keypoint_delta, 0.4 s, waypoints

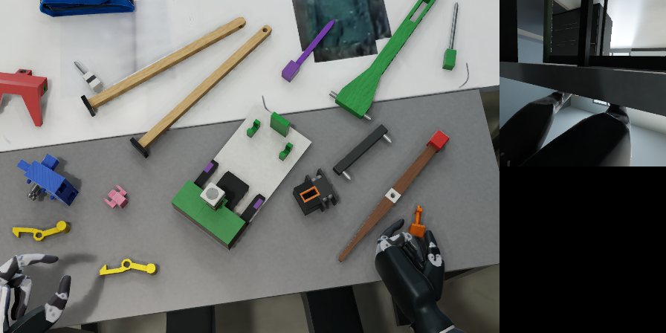R 245 1005 187, 42 28 86, -91 7 42, 34, tips 20 91 173, 21 143 190, 2 93 123, -16 98 125, -34 101 121. L -237 861 111, 83 7 56, -44 -54 72, 22, tips 12 93 168, 14 136 180, 20 94 118, 37 92 111, 53 94 119. Camera 1018, 0 96 27, 100 0 0

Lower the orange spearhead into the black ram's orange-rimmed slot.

R500501499469505514531500486t500503499i499491498r500500500 L500500500498498504502503497t500501500i500500500
